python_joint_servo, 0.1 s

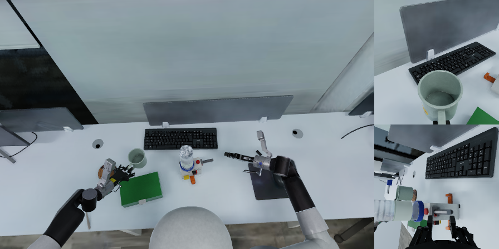R joints 20 60 -19 -91 122 55 -3, 482 -210 179, 43 80 -42, 11 -51 -85, 29. L joints -19 89 45 -111 -74 7 -9, 448 298 145, 70 -46 -54, -55 -84 1, 12. Camera 55 -5 1252, 50 0 -87, -4 -100 -2
right.servo_j([0.346, 1.045, -0.336, -1.580, 2.129, 0.962, -0.052])
right.gripper.move(0.029)
left.servo_j([-0.329, 1.561, 0.785, -1.942, -1.289, 0.129, -0.164])
left.gripper.move(0.012)

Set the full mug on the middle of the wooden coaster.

right.gripper.move(0.030)
left.servo_j([-0.313, 1.594, 0.802, -1.948, -1.359, 0.104, -0.062])
left.gripper.move(0.000)
